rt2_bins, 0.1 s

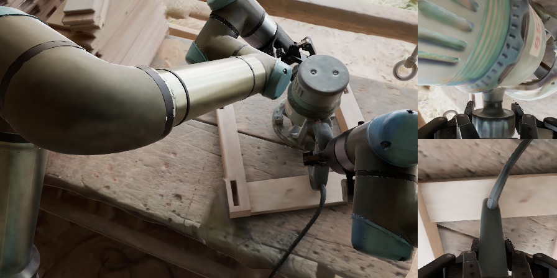R 425 -161 114, 36 11 -93, -19 98 5, 35. L 661 -121 134, 0 -66 -75, -8 75 -66, 52. Camera 71 -1 768, 50 14 -85, 14 -99 -8

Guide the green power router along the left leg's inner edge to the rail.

0 128 129 137 127 129 127 254 128 129 136 127 129 128 216
